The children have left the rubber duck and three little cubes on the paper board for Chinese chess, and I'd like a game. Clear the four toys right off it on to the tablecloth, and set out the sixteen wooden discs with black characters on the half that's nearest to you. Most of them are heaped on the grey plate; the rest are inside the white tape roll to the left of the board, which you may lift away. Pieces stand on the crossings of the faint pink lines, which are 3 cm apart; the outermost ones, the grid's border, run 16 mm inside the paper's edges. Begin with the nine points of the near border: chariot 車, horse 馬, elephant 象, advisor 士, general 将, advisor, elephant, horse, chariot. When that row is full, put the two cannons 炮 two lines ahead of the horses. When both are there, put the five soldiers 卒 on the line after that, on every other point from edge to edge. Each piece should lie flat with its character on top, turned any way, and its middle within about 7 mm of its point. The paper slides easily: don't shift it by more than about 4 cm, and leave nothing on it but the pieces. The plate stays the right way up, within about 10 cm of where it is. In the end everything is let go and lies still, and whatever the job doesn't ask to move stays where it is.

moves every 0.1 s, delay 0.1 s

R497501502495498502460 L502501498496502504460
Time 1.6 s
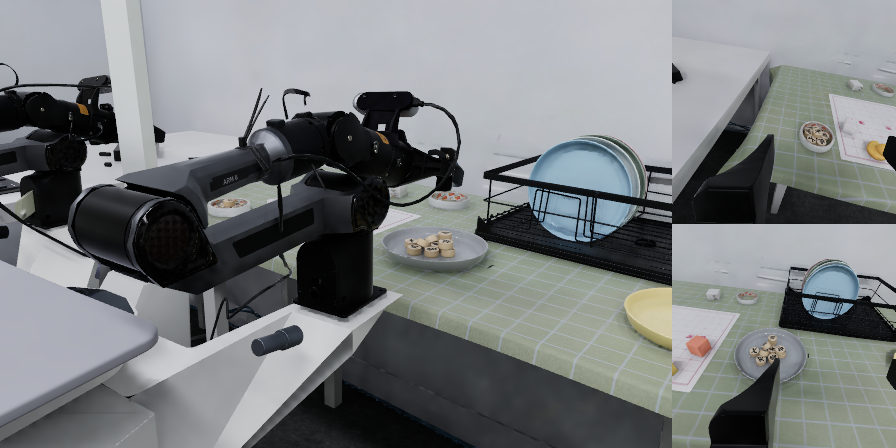C517 R527544457556536575581496441100 L399547546556531577582488445100

R495501504489495505460 L504502497491503508460
R493497507484492506473 L507499497488505512475
R493493510481491507492 L511495497486507513494
R495490514480489506500 L516490500485508514500
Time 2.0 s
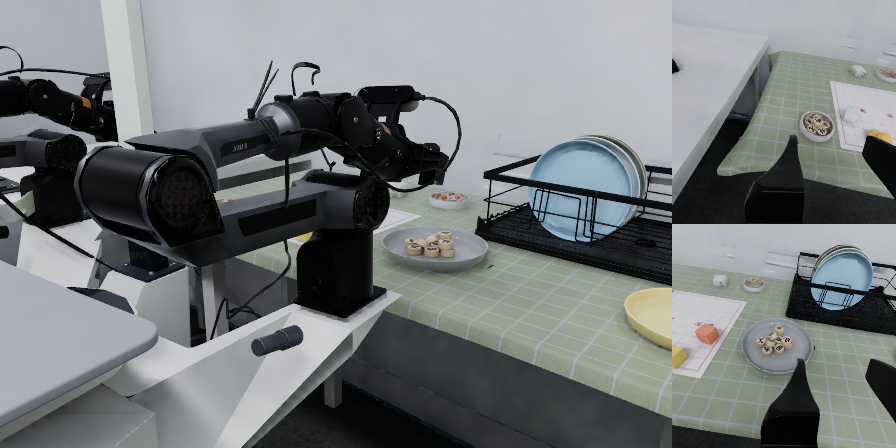C517 R526544458550545574584496445060 L400547546555541573582490444061

R496488518479488505500 L519488502484509515500
R496487523479487504500 L523488506485509516500
R497488526480487504500 L525489508486510516500
R498490529480487504500 L528491512487509516500
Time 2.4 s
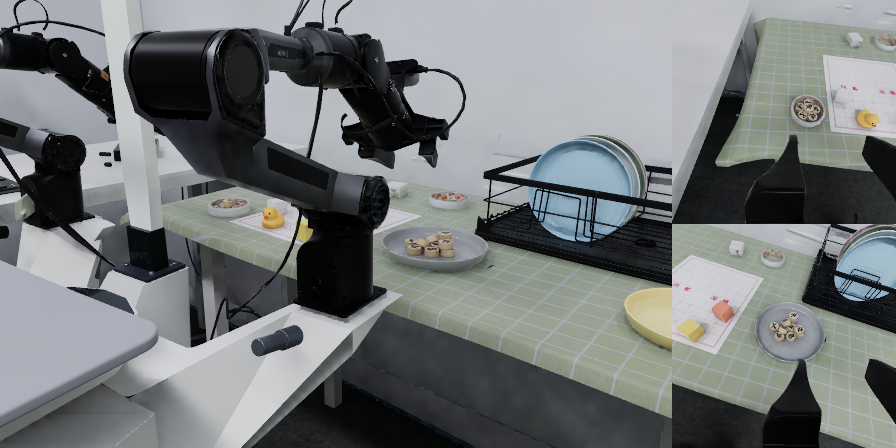C517 R523539465535566566591491460059 L407543547552564557577493437061

R499491532480487503500 L530493513487509516500
R498494537480486503500 L535497515487510516500
R496497540481486503500 L537501516488511516500
R497500529486489502500 L527503511492508512500
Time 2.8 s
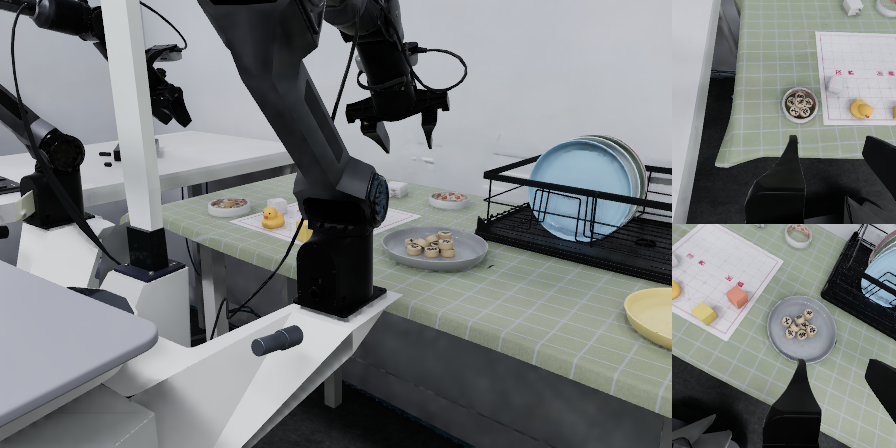C517 R523536477524580554596488476059 L417540552544580541572496430061

R496503528488490502500 L528506510493508511500
R495506531487489502500 L532510511492508512500
R496504529489491501500 L530508512493507511500
R494508532488490502500 L530512511493507511500
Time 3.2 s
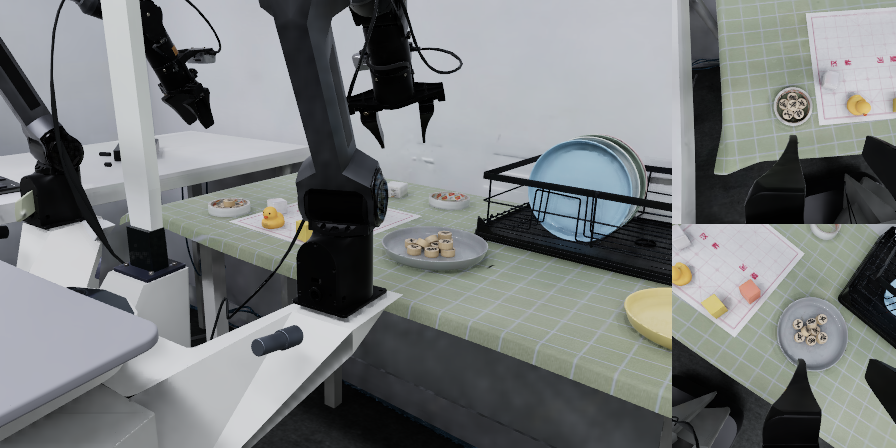C517 R521537487516588544599488489059 L428542557536589529566498425061

R492511534487489502500 L531515510493508511500
R492512534488489502500 L529515508494508510500
R490515533488489502500 L530519507494508510500
R489518534488489502500 L532523507493508511500
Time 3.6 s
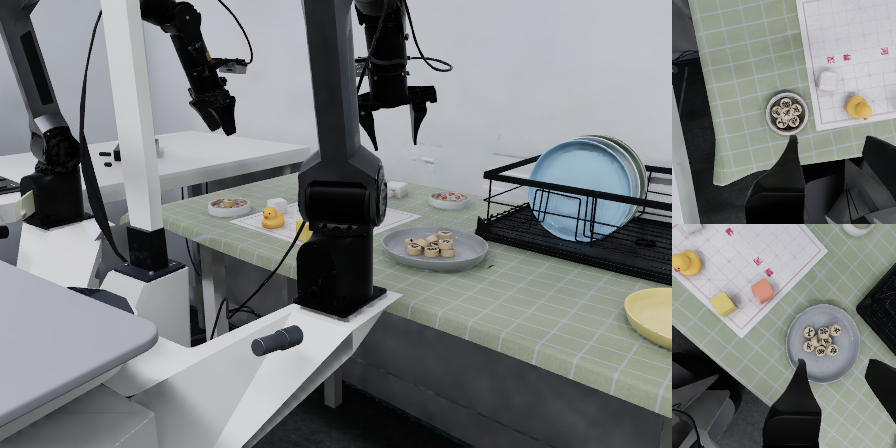C517 R519540499509594534599490502059 L438546561528594519560498420061

R490516528489491501500 L528521505494507510500
R489519527490490501500 L526523504495507510500
R487522528489490501500 L526525503495507510500
R488521526490490501500 L523523502496506508500
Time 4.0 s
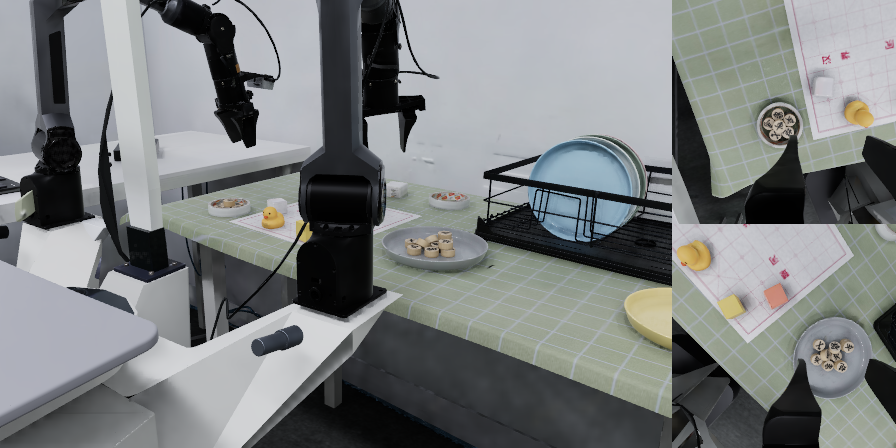C517 R515546509504597524599492514059 L448553563519598511555499416061

R486523525490491501500 L523526501496507509500
R485525524490490501500 L525530500495507509500
R487523520491492501500 L522528499496507509500
R485526519491491501500 L520529498496506509500
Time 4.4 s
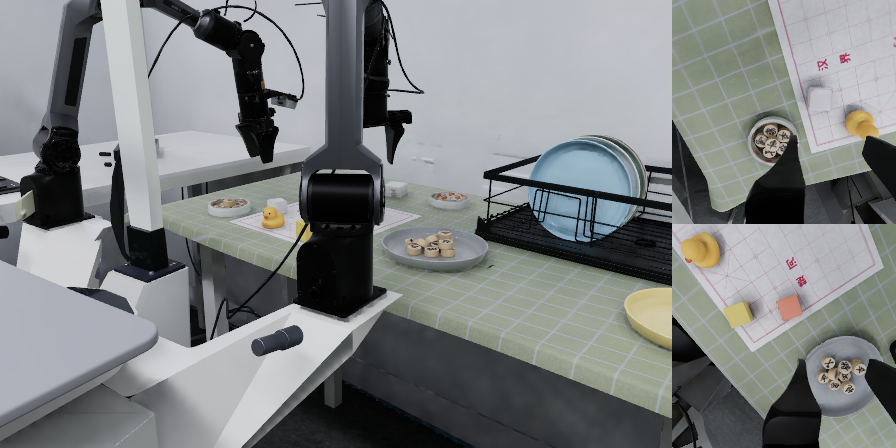C517 R511553518501599514597495525059 L457562565511599505549499413061

R483529520490491502500 L519531496496507509500
R485527518491491501500 L516528496496506508500
R485526515492492501500 L508522496497504505500
R486524512493493501500 L502515497498502503500
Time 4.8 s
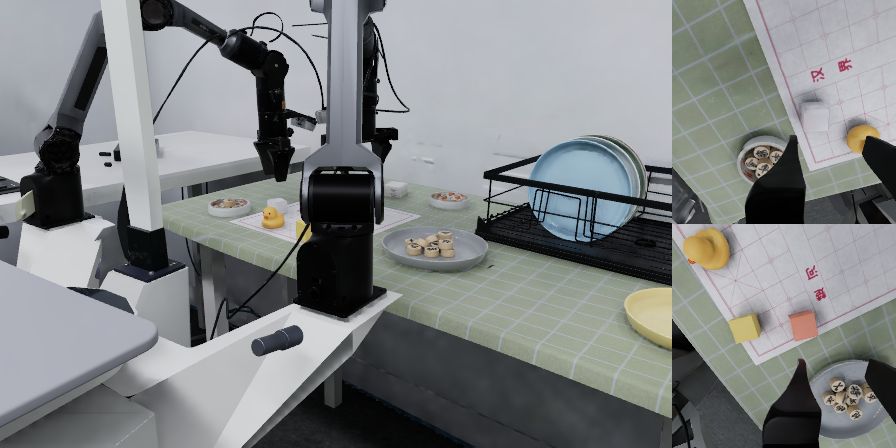C517 R506562525499600506594499534059 L463572565504600501545499410061

R488522509493494501500 L500511498
R489519507494494501500 L500510498
R491515505495495501500 L499509497
R494511504496496500500 L499508497
